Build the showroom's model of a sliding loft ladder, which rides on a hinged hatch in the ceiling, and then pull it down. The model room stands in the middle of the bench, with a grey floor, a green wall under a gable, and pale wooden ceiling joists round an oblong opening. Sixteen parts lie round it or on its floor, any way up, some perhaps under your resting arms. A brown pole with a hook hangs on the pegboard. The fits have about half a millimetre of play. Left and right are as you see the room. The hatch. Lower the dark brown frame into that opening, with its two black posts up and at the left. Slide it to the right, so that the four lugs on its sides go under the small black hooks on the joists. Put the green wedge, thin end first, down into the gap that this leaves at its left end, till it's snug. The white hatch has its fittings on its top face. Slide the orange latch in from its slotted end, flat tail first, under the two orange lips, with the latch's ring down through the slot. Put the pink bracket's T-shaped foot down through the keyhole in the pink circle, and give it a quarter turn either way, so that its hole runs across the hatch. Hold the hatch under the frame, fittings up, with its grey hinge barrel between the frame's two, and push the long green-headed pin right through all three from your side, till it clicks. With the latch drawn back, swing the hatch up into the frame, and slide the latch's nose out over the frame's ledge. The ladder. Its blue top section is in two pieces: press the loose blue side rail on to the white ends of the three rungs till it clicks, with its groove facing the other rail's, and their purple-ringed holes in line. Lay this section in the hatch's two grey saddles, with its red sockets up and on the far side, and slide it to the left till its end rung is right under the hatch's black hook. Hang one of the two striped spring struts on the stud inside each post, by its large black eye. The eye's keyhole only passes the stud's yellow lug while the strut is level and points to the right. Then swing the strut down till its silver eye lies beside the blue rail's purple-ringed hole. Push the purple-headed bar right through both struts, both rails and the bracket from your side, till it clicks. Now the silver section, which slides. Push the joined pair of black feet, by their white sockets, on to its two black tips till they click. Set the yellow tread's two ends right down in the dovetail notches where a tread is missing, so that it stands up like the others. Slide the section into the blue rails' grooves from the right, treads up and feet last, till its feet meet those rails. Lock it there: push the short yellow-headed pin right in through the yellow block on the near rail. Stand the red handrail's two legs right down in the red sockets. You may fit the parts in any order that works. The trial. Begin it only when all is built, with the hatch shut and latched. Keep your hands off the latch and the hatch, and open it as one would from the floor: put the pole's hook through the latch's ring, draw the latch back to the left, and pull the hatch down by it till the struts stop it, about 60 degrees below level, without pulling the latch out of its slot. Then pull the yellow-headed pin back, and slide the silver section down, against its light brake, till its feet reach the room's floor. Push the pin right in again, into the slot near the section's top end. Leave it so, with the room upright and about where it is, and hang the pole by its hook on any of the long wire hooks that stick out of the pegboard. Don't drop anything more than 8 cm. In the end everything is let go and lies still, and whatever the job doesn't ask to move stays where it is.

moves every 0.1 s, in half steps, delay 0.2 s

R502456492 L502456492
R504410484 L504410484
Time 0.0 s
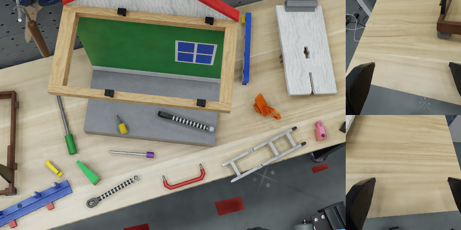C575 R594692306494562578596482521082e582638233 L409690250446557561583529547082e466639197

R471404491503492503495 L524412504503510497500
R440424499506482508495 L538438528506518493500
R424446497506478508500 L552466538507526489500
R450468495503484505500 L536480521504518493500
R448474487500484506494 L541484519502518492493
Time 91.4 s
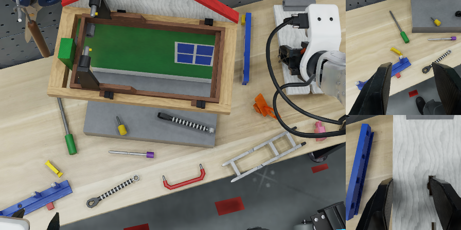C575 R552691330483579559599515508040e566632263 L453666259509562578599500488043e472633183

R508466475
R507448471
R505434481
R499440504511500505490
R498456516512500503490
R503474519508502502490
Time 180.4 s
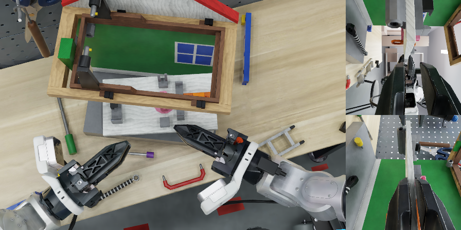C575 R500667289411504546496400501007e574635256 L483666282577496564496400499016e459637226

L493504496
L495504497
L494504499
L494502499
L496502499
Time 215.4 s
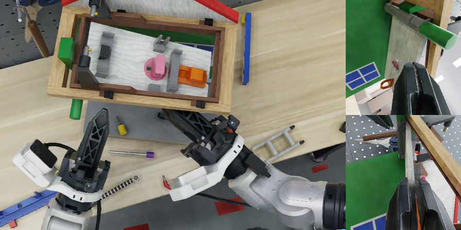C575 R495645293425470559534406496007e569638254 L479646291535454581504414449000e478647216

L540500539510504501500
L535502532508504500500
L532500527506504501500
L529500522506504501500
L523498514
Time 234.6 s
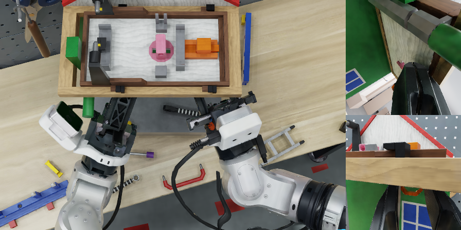C575 R509640307467463587594498535024e561642251 L488638300537447576503419442000e482647224

R515498500
R509498498
R506498500
R504498499
R506498500
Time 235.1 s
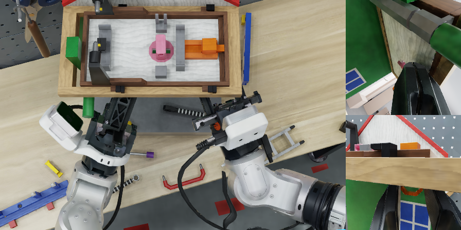C575 R510640307466463586593498536024e563642250 L488638300537447577503418442000e482647224

R506498500
R506498500
R506498500
R504498499
R504498501
R506500501
R506500501
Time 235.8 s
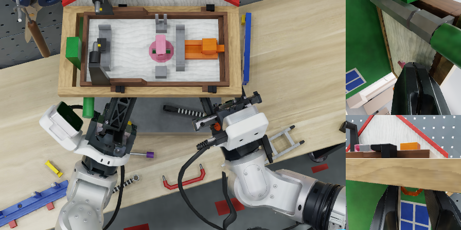C575 R510640307466463587593499536024e563642250 L488638300537447577503418442000e482647224

R506498501
R504500501
R504500501
R504500501
R500500500
R496500501
R496500501500500500518
R496500501500500498518
R496500501501500496515
R490502499
R490502499
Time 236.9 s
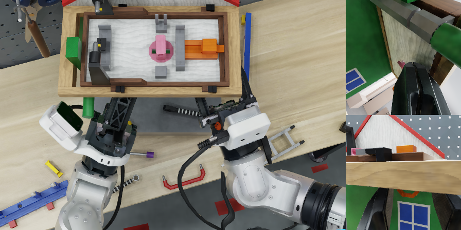C575 R511639307469462587594502534040e563642250 L488638300537447577503418442000e482647224

R490502499
R492500498
R492500498
R494498499
hold
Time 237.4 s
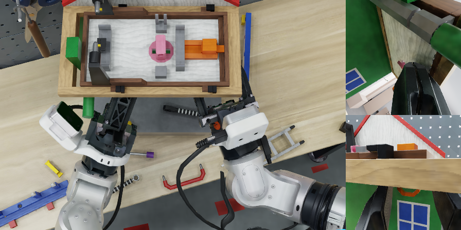C575 R511640308469463588594500534041e563642250 L488638300537447577503418442000e482647224

hold
hold
hold
R509508482 L496510491
R517516465 L492522482
R524522453 L488530472
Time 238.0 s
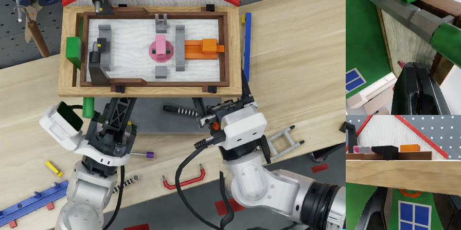C575 R510640307468463587594499535041e563642249 L488639300537447577503418442000e482647223

R527520451 L487532472
R525534475485504502500 L483538471492498515500
R523550500471510501500 L479544470482496529500
R527566517459516498500 L475544469478494538514
R529576522456518495500 L476540471478494540507
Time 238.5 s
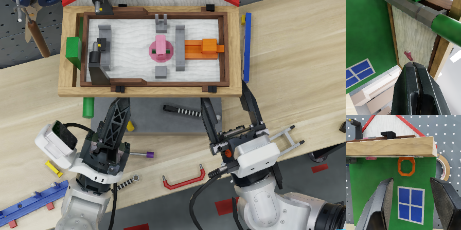C575 R515646300470468590595501532041e566643245 L484647294539454580510416447000e480647219

R531578524456516495493 L475540469477494542509
R533578525454516494493 L473540468477494542505
R534576521454516494493 L471536468479494542512
R532574519454516494500 L470536465479494540508
R533572517454514494494 L466534464479492542511
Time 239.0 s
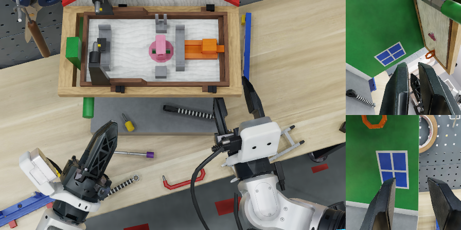C575 R520659305479496598597506521035e567643243 L479656287545480587535414462014e476646210

R529568516454514494495 L462532463479492542508
R527564517453514496500 L460528463480494545511
R522560518455514497500 L460526461480494545507
R522558520456514495500 L458522461480494545510
R524556520454514493500 L458520461482494545508
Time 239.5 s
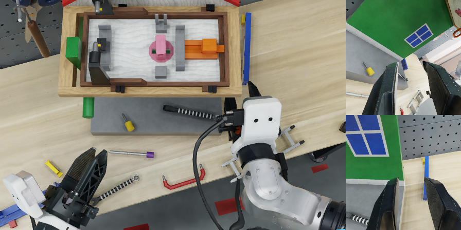C575 R525673308489529595599508510028e568642245 L473664279544509589561424477031e473643201

R524556519454514493500 L457516460482496545509
R527558515453516490500 L457514460482496547506
R530556514455516491500 L455508460484496547500
R527554509454516493500 L455506460484498547500
R522538503468512496500 L456500462486498548500
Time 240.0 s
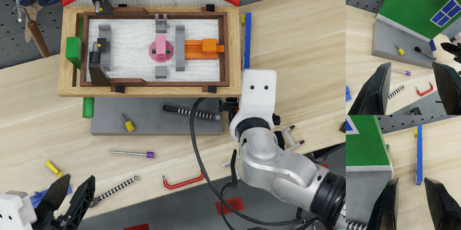C575 R528685313499560580600504498028e565641251 L465669270534537586585448488045e470638192

R516522500482508497500 L457496464486500548500
R513508499494504499500 L467494475492500533500
R508502500 L469492478492500531500e500486484
R506500501 L471492478493500529500e502488484
R506500501 L469492476492500531500
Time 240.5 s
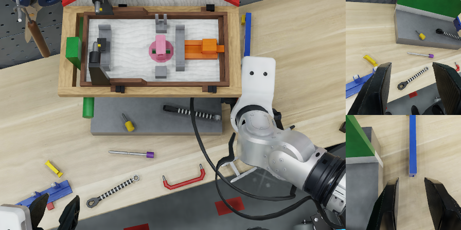C575 R530689313503570571600501494028e563640255 L460669265524551582595471490045e468634186

R506500501 L476496480494498523500
L476494481494498523500
L477490484494500523500
L475488483494502525500
L476490481494502525500
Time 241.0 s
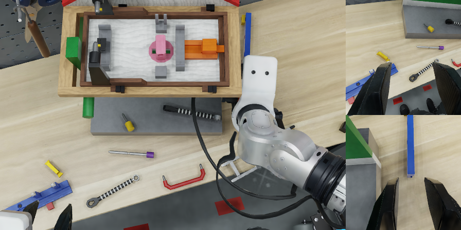C575 R531689313504571571600501493028e563640255 L457667261516558580599488489045e469632184

L478492482495500521500
L483494487497498514500
L484496492499498510500
L485498492499498506500
L485500492499498506500
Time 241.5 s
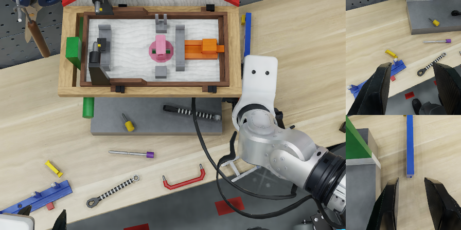C575 R531689313504571571600501493028e563640255 L455666260512560579599497487045e468630182

L486502490497496503500
L489500493
L493500496
L497500497
hold
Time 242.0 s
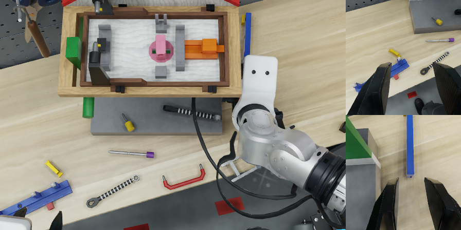C575 R531689313504571571600501493028e563640255 L454666259510561579599499488045e468630182

hold
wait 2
R500510508
R500518516500502498500
R503520521
R505516522
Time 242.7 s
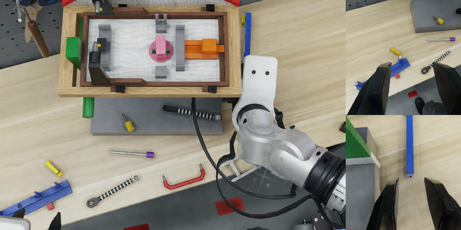C575 R531691314505571570600501493028e562640255 L454666259510561578599499488045e468629182

R505512520
R501508513
R499506512
R498506514
R500506516
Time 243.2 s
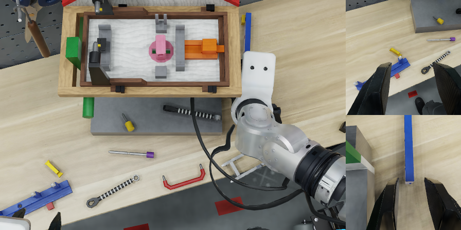C575 R532695317506571570600500491028e558639257 L454666259510561578599499488045e468629182

R500508516
R499504512
R500500508
R499496506
R497496505
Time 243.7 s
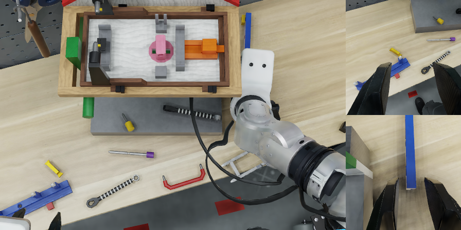C575 R532696318506571570600500491028e556639258 L454666259510561578599499488045e468629182

R499496506
R497496505
R497496503
hold
hold
